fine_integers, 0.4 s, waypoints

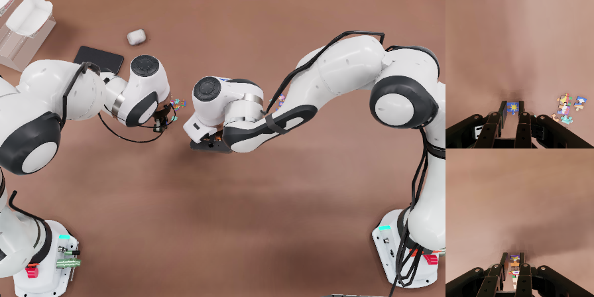R 314 8 18, -2 -8 -100, 12 99 -8, 21. L 375 185 27, 0 0 -100, 99 -11 0, 17. Camera -187 17 1302, 34 -1 -94, -3 -100 0
31364,813,1801,-1872,-31202,1199,2069,37477,18488,2679,23377,20978,39,1716

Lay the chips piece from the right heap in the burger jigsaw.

31390,930,2660,-1936,-31225,1182,1904,37421,18519,2662,23367,21042,45,1682
